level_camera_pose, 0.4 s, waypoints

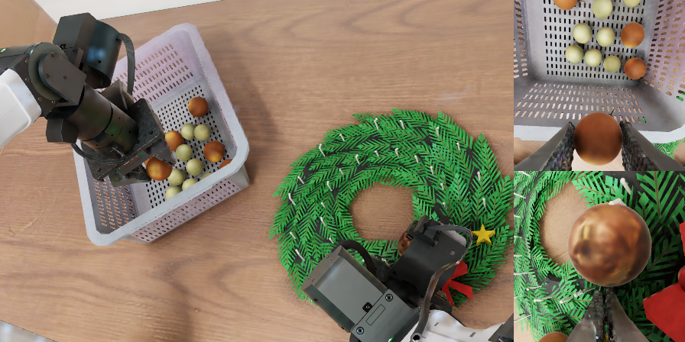R -100 669 244, -10 76 64, 71 51 -49, 0. L -380 546 403, -1 99 13, 91 -4 41, 34. Camera 699, -33 79 52, 92 39 0
R475667311490576564571551451000 L405637351499599513591496541034

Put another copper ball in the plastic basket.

R476670309492579561572546449000 L399655353503600503591496541028
